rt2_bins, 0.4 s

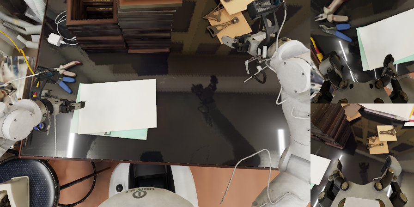R 560 -342 230, 78 23 -58, 27 -96 -2, 120. L 431 254 79, 40 -24 -89, -33 -94 10, 120. Camera 252 -47 775, 19 -2 -98, -9 -100 0

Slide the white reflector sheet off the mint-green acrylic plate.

0 128 128 128 128 128 128 0 122 112 102 130 139 129 0
